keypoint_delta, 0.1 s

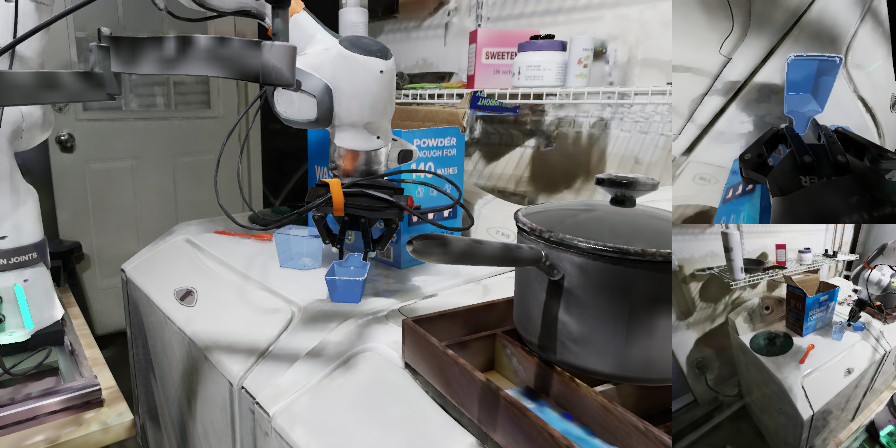R 29 266 833, -2 94 33, -99 -8 15, 30. Camera 307, 0 24 97, 100 0 0

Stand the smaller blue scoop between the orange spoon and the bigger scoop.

R491435509476498502535502496
